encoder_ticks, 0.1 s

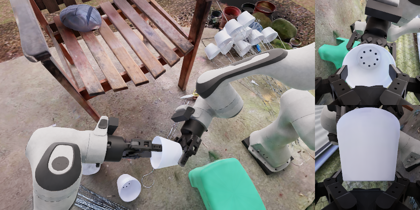R joints 74 -10 -14 -148 112 111 -126, 88 57 373, -51 86 -1, 40 23 -89, 85. L joints -14 -48 -22 -161 -83 97 -23, 143 104 407, -38 -82 -42, -18 -39 91, 78. Camera 18 156 969, 42 -22 -88, -45 -89 0
2894,1937,1889,360,3318,3312,614,85,1888,1497,1798,221,1099,3153,1789,78

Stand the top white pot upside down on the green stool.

2894,1941,1889,362,3318,3309,611,85,1888,1497,1798,221,1099,3153,1789,78
